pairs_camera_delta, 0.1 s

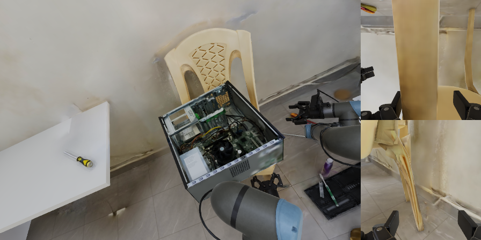R 611 -38 1149, -70 3 71, 43 -78 45, 88. L 429 264 1054, -2 -75 67, -90 30 31, 76. Camera 1349, -35 -61 -71

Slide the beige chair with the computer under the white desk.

R: position x=+0 y=+0 z=+0 rotation rx=+0.0 ry=+0.0 rz=-0.1 | L: position x=+3 y=-3 z=+1 rotation rx=-0.1 ry=-0.1 rz=-0.1 grip=+1
